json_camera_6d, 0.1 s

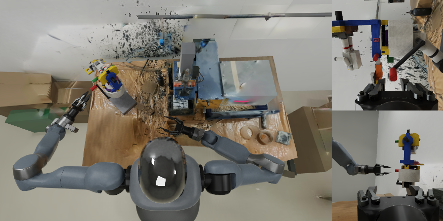R -18 72 1138, -94 -34 2, 33 -90 28, 71. L -489 -105 1178, 51 -81 28, 2 34 94, 33. Camera 1283, -1 -36 -93
{"right": {"position": [-0.018, 0.072, 1.138], "rotation": [0.077, -0.270, -0.960, 0.330, -0.902, 0.280], "gripper": 0.071}, "left": {"position": [-0.489, -0.105, 1.178], "rotation": [0.858, 0.474, -0.196, 0.025, 0.343, 0.939], "gripper": 0.033}}

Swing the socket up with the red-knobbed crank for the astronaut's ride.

{"right": {"position": [-0.017, 0.072, 1.138], "rotation": [0.078, -0.270, -0.960, 0.330, -0.901, 0.281], "gripper": 0.071}, "left": {"position": [-0.491, -0.099, 1.177], "rotation": [0.857, 0.476, -0.198, 0.025, 0.346, 0.938], "gripper": 0.034}}
